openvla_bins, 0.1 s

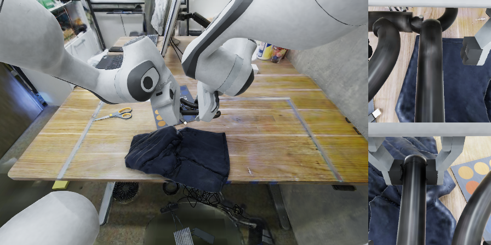R 50 -50 646, -40 62 67, 1 -73 68, 77. L -15 -39 642, 41 63 66, 0 73 -69, 21. Camera 616, -2 -69 -73

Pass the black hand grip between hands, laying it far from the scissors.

128 128 128 128 128 128 255 128 128 128 128 128 128 0
